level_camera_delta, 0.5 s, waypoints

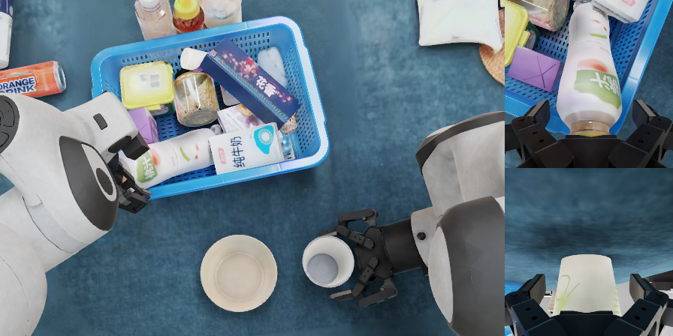R 122 1005 144, -84 51 -18, 20 -2 -98, 85. L -186 902 272, 23 96 15, 56 -1 -83, 85. Camera 1031, 0 96 29, 100 0 0

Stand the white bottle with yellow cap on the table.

R570409513500500502501 L502500503502500499460
